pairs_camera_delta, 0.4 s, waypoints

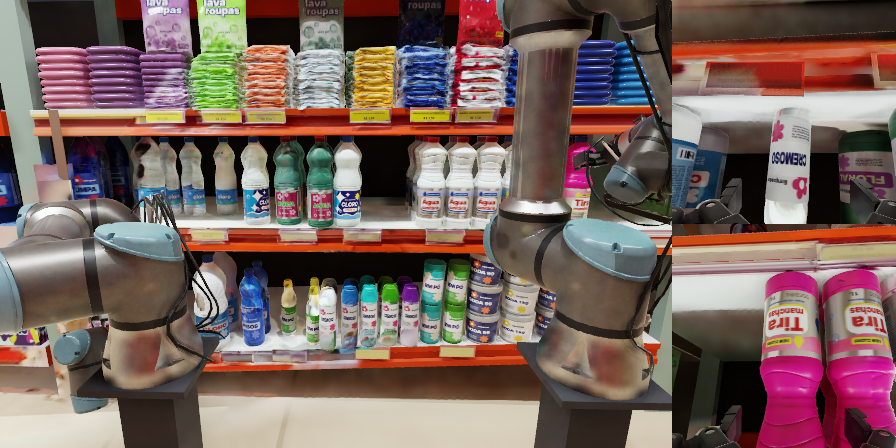R 669 -148 1043, 11 13 99, -99 -2 11, 83. L -584 329 1250, 14 11 98, -99 3 14, 87. Camera 279, 0 -97 -23

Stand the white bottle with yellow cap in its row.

R: position x=+0 y=+0 z=+0 grip=+1 | L: position x=+13 y=-11 z=+53 rotation rx=+0.5 ry=-5.6 rz=+2.2 grip=+1
